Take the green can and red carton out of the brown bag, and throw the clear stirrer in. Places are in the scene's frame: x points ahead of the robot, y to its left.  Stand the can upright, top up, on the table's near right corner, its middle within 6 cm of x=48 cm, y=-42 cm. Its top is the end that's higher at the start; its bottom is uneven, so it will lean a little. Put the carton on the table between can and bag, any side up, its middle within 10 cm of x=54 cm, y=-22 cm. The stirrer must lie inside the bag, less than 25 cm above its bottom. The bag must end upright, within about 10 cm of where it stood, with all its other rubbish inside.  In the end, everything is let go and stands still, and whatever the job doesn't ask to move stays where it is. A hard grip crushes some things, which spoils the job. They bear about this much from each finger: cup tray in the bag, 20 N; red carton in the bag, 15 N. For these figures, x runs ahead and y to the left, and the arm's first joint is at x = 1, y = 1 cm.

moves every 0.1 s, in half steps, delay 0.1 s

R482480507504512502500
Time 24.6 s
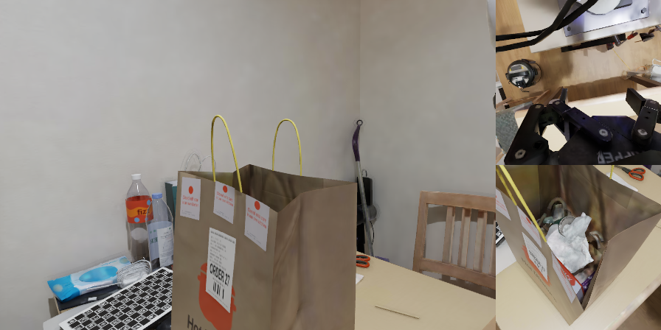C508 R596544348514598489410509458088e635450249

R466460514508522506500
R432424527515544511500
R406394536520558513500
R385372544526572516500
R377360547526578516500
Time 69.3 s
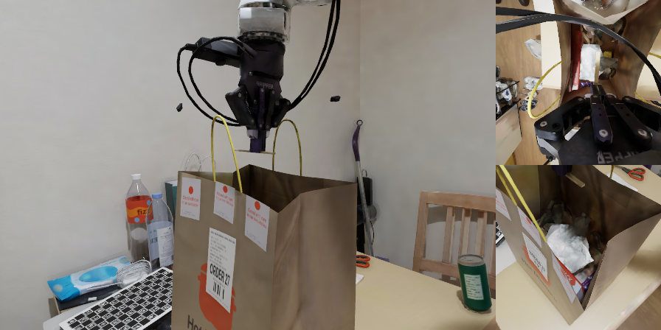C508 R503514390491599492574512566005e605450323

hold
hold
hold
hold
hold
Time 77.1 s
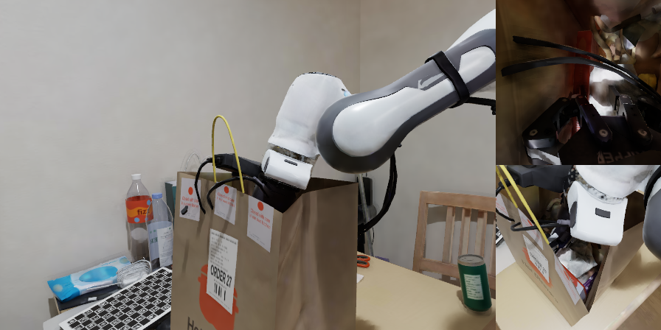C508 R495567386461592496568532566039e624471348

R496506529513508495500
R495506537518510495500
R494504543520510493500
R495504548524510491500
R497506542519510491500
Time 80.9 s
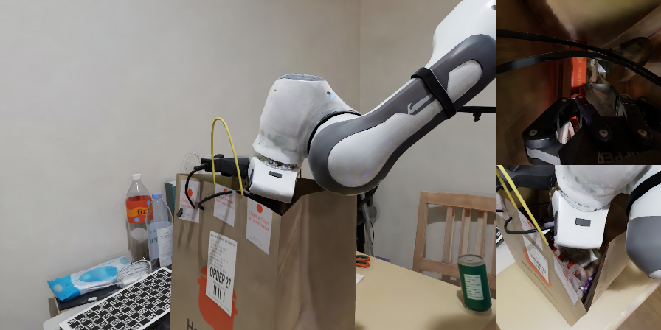C508 R494568399469593522572507569039e614465343

R499494502
R499496502
R499496502
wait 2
R498498504
R495500507
R496500505
R497500503
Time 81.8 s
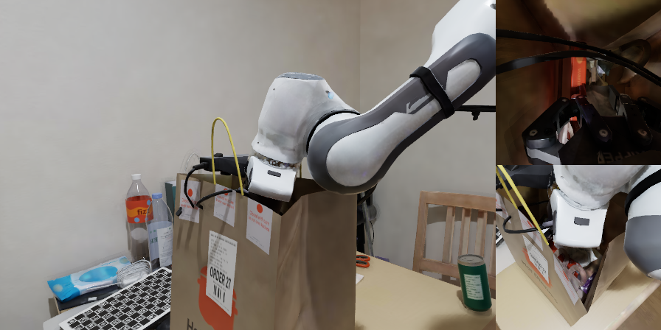C508 R493567400469592523572507569039e613465343

R499492502
R500484500
R503478499
R504472495
R516476483492504494505
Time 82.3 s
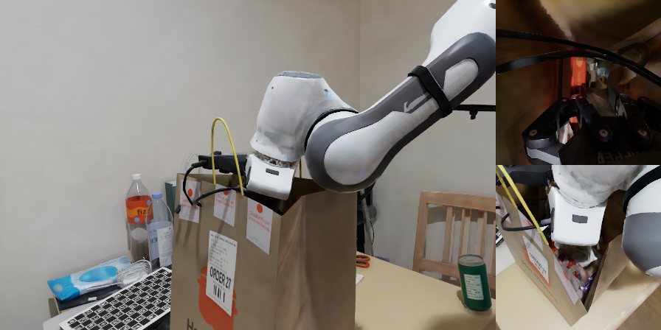C508 R492566401469592523572506569039e613465343

R532482472483508488505
R534490462478504491506
R532492457475498493500
R525498452474488500500
R518502447473480506500
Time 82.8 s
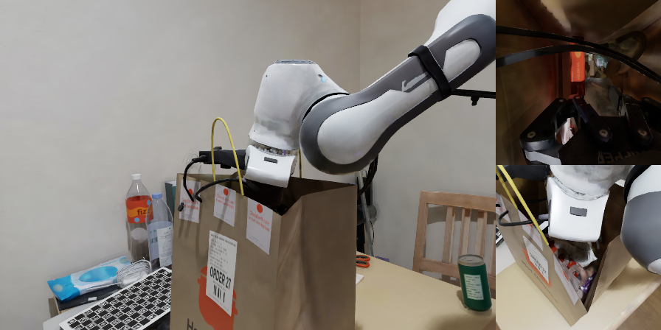C508 R496564397475595518575507566046e615463342

R511504455477482508500
R506504466482486507500
R502500475486490507500
R499498478489492506500
R500494480491492505500
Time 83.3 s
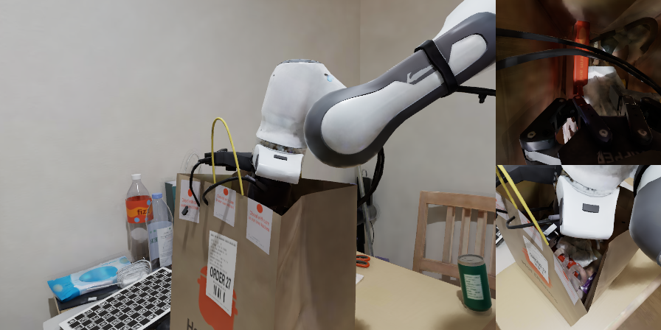C508 R498565394474596510571512569046e618465343

R500494480491494505500
R502494486492494503500
R504498491495496502500
R502500496
hold
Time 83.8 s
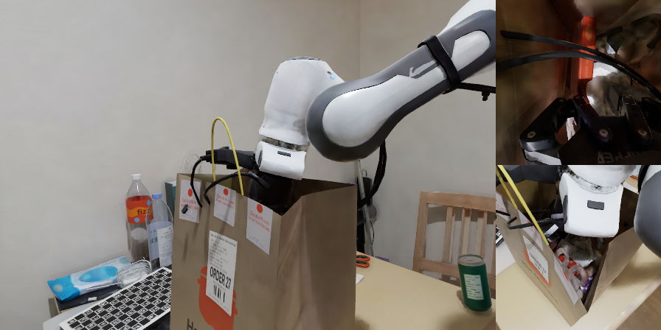C508 R498564391472596505569516571046e620466344

hold
hold
hold
hold
R495502496498502504495
R491504492496504509495
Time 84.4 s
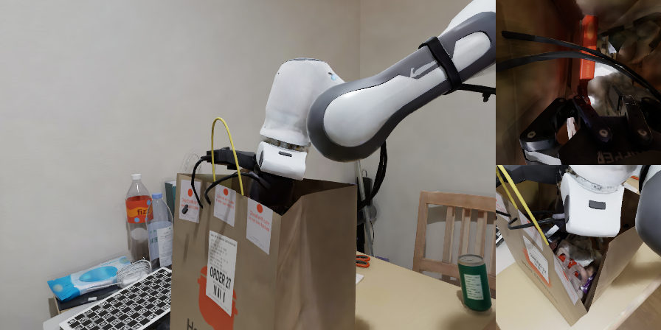C508 R498564391471596504568517571045e621466345

R486506487492506514492
R482508486490508518500e524528521
R484512487490510513500e520530524
R485516489489512510500
R484520491491512507500
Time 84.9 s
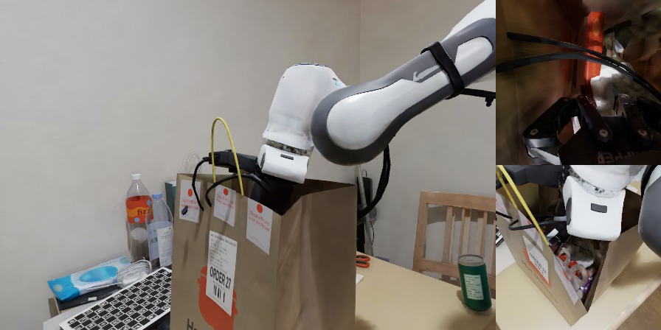C508 R497566388468595500569524568037e622468346

R485520494491512505500
R483520493491512507500
R482522492491510507500
R485518496493508506500
R485514500496506505500
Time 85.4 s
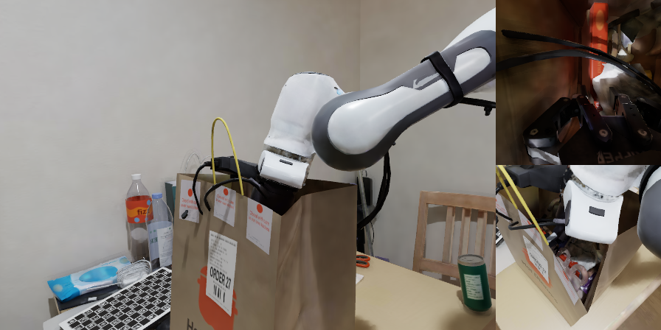C508 R496568386465594495571530564037e624472349

R488510503498506504500
R489508506499506502500
R488506508501506503500
R488506508501506503500
R488504508
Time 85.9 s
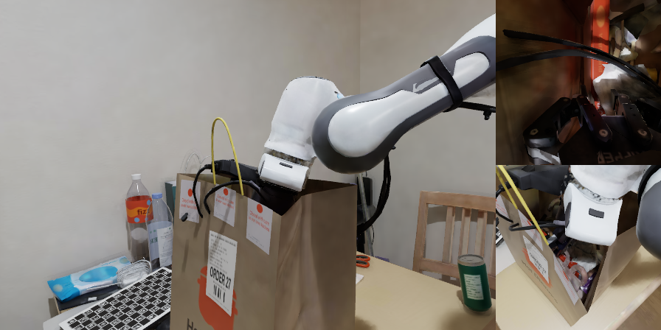C508 R495569385464593493571532562037e624473350

R492504508
R495502507
R498500506
R500502504
R500502504
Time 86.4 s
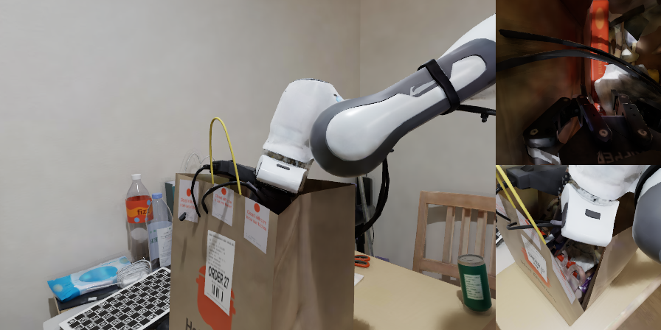C508 R494570386463593494572533561037e623474350

hold
hold
hold
hold
hold
R502498501500500500486
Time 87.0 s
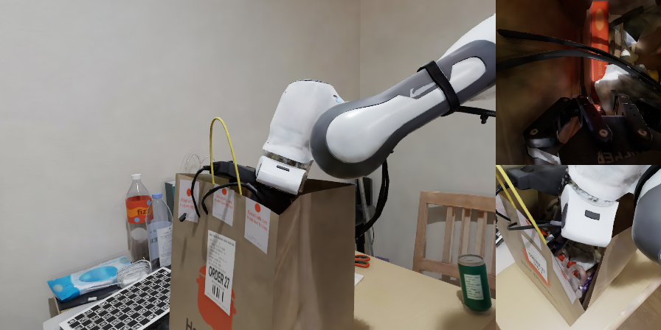C508 R494570386463593495572532561037e623474350

R500498500500500500486
R500498500500500500489
hold
hold
hold
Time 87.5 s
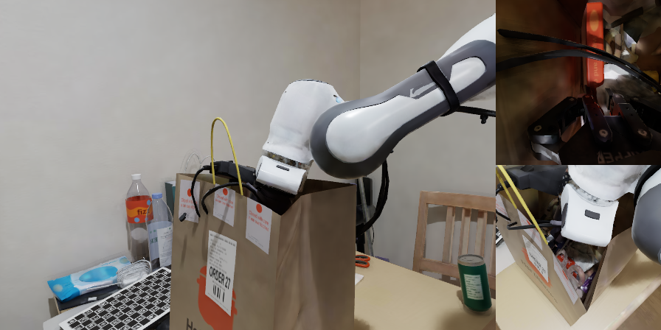C508 R494570386463593495572532561023e623474350

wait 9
R506490501502498496500
R513480501504498495500
R519476502507494490500
R527474503510492487500
R531472505511488485500
R534470508510486482500
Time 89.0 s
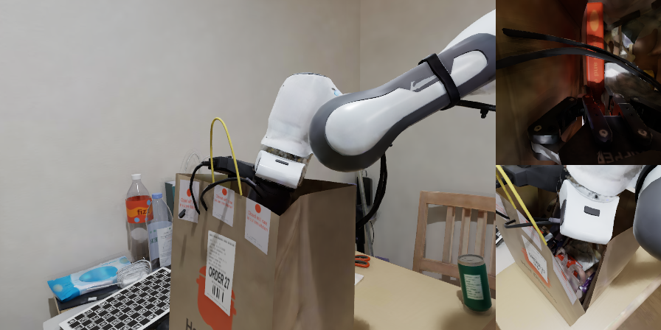C508 R495567386466594496572529563023e623472349

R530462506508484486500
R525456507505482489500e518496495
R521448502500482496500e528506501
R514442502497482501500
R511440500498482506500
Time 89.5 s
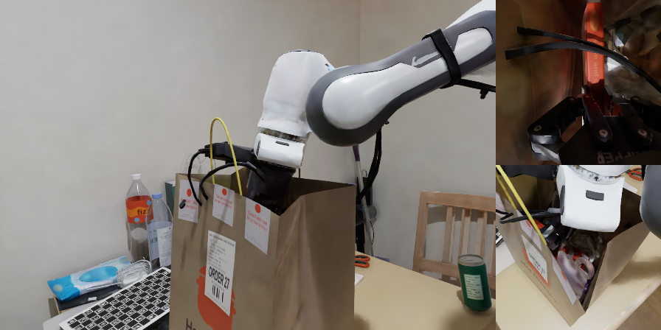C508 R497560387472596498569522569023e624470347

R507438499497480507500
R508438497500482504500e536522511
R509436495503482503500e533520510
R509436495506484501500
R511438496509484499500
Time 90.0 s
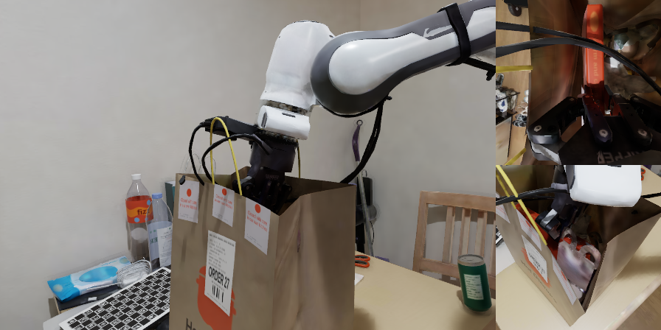C508 R498549387471596498563521575024e628471347

R514442497512484497500e522508501
R516444498513484495500e519508502
R515438500513484495500
R517432501511486496500
R520426504508488497500
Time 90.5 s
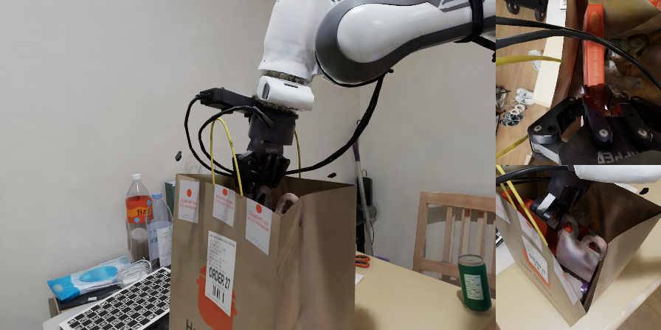C508 R499538386473596504558513580024e631470346

R522420505506490496500e516510503
R521418507503492497500e512512507
R519416506502492496500
R517414507498494499500
R515414506496494498500
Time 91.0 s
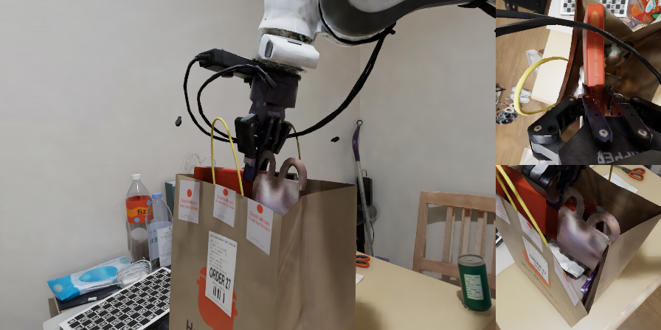C508 R501522387474596508556508582024e632469345

R513410506496494498500e491510511
R511406500494492498500e484512513
R508402497492494499500
R507400499491496501500
R512404498492496499500
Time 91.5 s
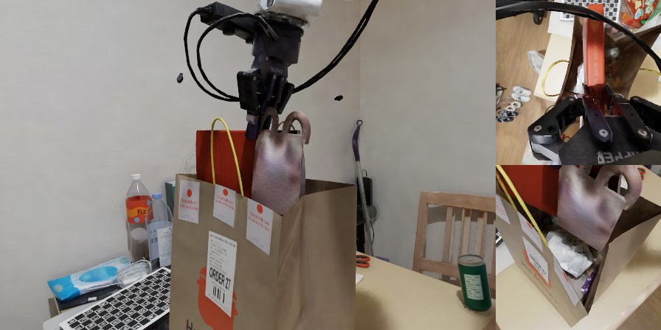C508 R502505388475596509557507582024e630469345

R513406495490498498500e471498503
R512432492490496498500e477500503
R508458492492496499500
R505484493492496499500
R506496496494496499500
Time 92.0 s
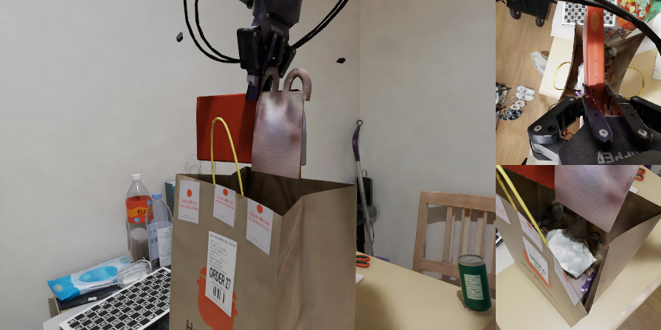C508 R503493388475596508558508581024e627468345

R508500497494496499500
R508500497494496499500
R506500496494494499500
R504498495494494499500
R502498496
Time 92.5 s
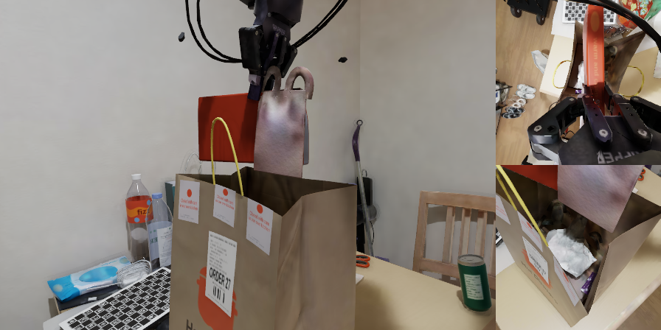C508 R504493388475597506557510582024e626468346

hold
hold
hold
hold
hold
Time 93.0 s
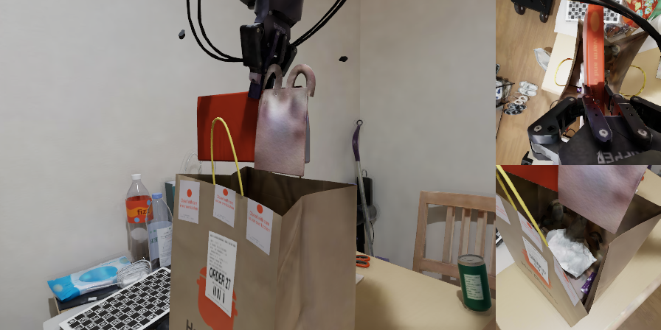C508 R504493387475597504556511582024e626468346

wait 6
R497500503503514497500
R494500504504528495500
R489500506507542494500
R486498507509552493500
R484496511512556492500
R486496513514558493500
R487496516514558493500
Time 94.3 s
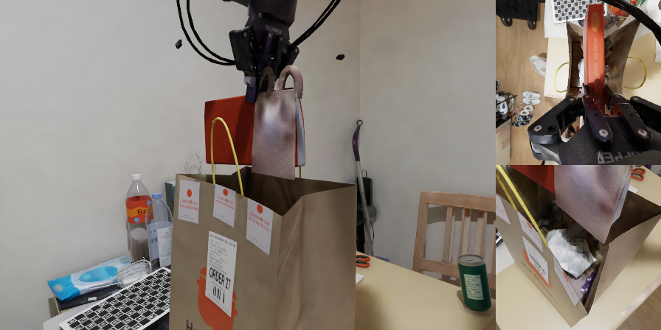C508 R503494387481598509573508567024e623465343

R487498516514556493500
R488502517517542486500
R492504514520530478500
R496508509521520472500
R501508507522516468500
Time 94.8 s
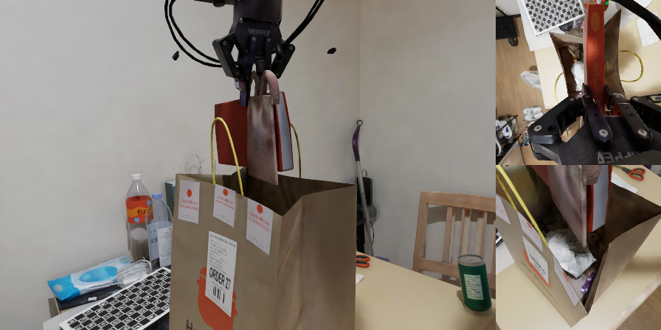C508 R501496388494598519588497548024e614459337

R505508509525514467500
R508508512526512465500
R510510513526512465500
R508512512526512465500
R509514510525510467500
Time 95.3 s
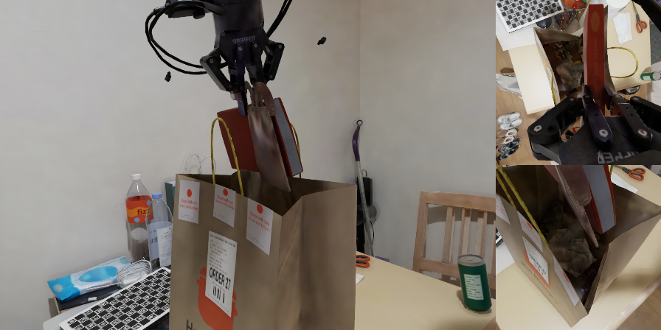C508 R501498387514595529587474542024e603457332

R507514509525510467500
R506510511519508476500
R504506511515506485500
R503504512509504493500
R507504514508504497500
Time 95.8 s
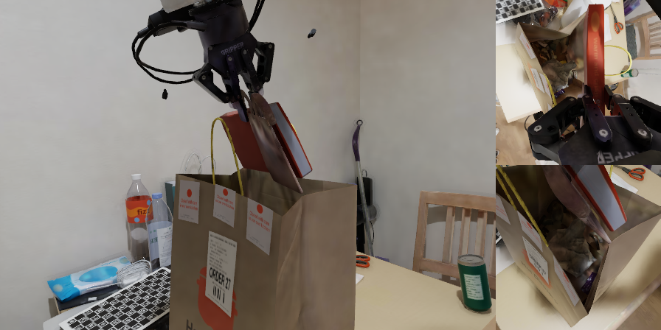C508 R501499386527590535584460538024e595457329

R504506515508504497500
R505510513508502497500
R503510508506502496500
R499512502
R498512499
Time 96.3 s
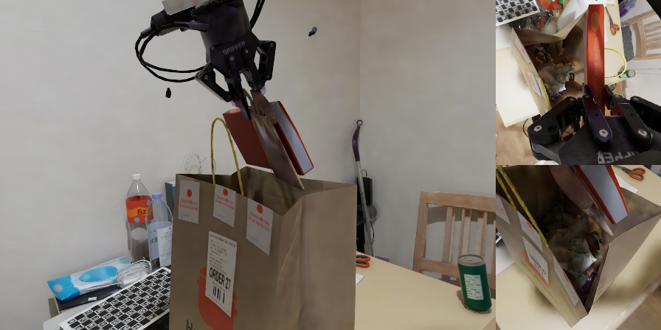C508 R502499388529588537584458535024e594457329

R497510497
R498506499
R498504499
hold
hold
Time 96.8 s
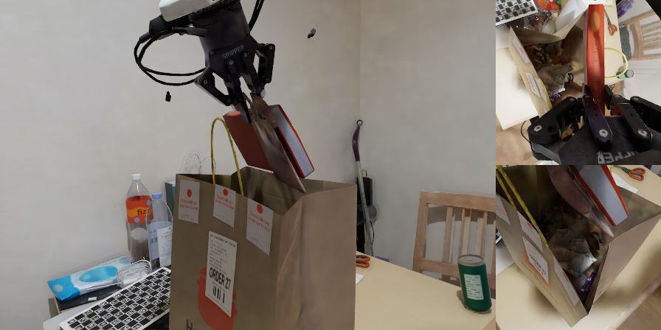C508 R502500388530588538583457535024e595457329

R500474496495504511500
R499444491491506520500
R503406484488510532500
R503380477484512543500
R511370470479516548500
R517370466480516550500
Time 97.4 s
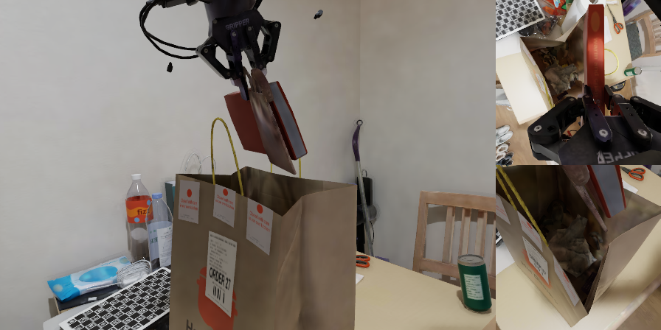C508 R503486387517593532591473531024e599455328

R521396466486528542500e554464460
R525422467492538534500e546464454
R526450470499552523500
R526466470502560516500
R529478469503564512500
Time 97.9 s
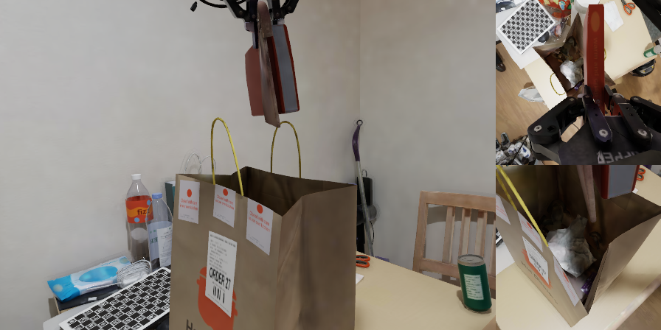C508 R508472382504597525599494508024e606451324

R533488469505568509500
R542494468504570506500
R547498468504570506500
R546504470504570506500
R545506471504570506500
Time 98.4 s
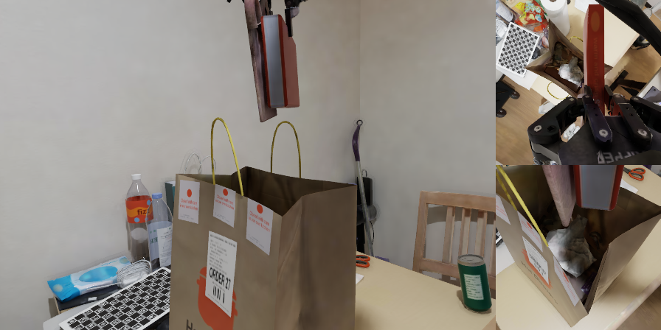C508 R514471378509597524595499470024e609448319

R542512474502570505500
R537516475502570505500
R543542477501566503500
R548566479501562503500
R546590485500556500500
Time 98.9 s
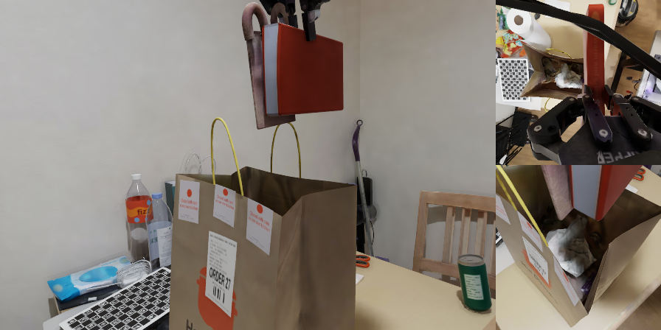C508 R521475375515596522574503433024e612446315

R536604492497550503500
R519600495496534505500
R507590494495522507500
R497576492497510507500
R491568490497506507500
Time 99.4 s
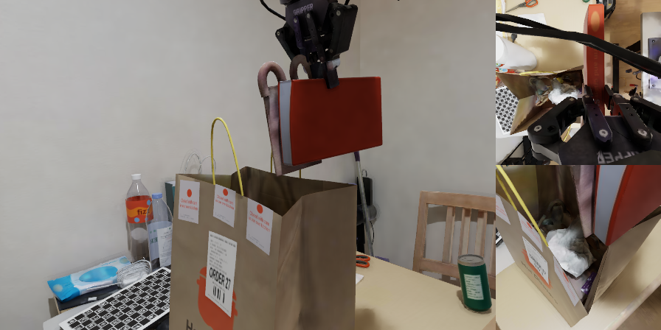C508 R529493375523596517554502416024e619446315

R491552492499502508500
R492540494499500508500
R493528497499500506500
R492522499501500507500
R491512501501500507500
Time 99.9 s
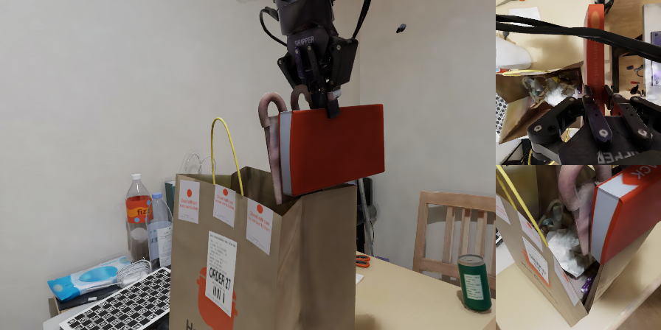C508 R528501374523596515554501416024e621447317

R493506501502500505500
R492500503
R492496503
R492496503502500505500
R492496503502500505500
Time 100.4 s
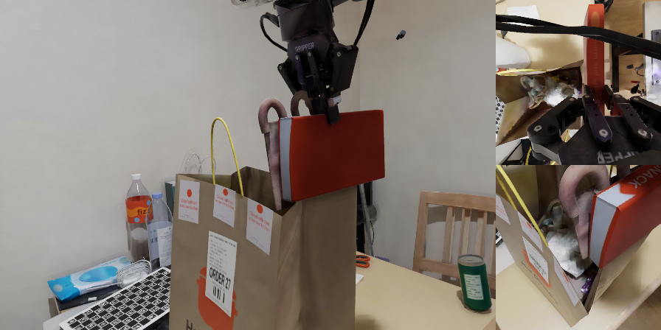C508 R528503374522596515553501415024e622447317

R495496502
hold
hold
hold
hold
